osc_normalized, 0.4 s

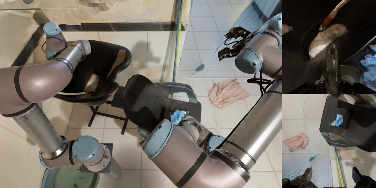R 373 -368 1119, 45 2 -90, 1 100 2, 88. L 596 552 885, 23 15 -96, -55 84 0, 23. Camera -189 37 1689, 54 2 -84, 1 -100 -2

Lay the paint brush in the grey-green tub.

[0.000, 0.000, 0.000, 0.000, 0.000, 0.000, -1.00, -0.356, 0.067, 0.228, 0.000, 0.000, 0.000, 1.00]
